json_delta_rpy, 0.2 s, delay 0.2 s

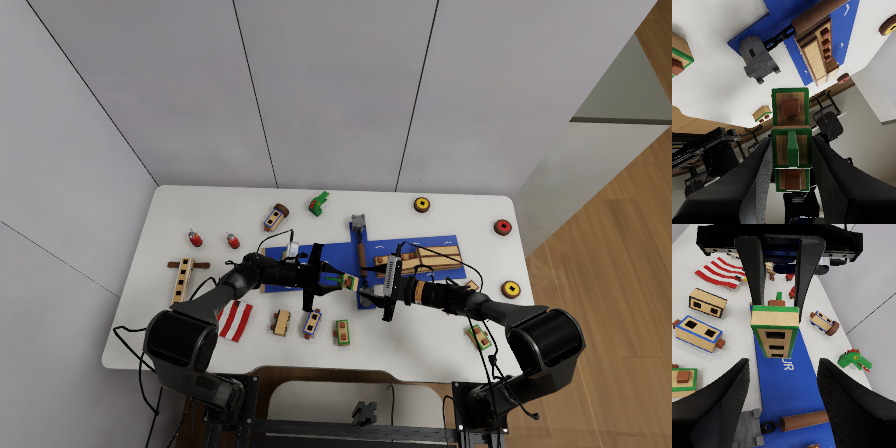R 261 -21 173, 31 87 -38, 89 -13 43, 54. L 263 48 176, 12 -83 -55, 89 -15 43, 30. Camera -82 42 1089, 48 1 -88, 2 -100 0

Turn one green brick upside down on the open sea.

{"right": {"grip": 0.54}, "left": {"position": {"x": -0.4, "y": 0.3, "z": -0.1}, "grip": 0.17}}
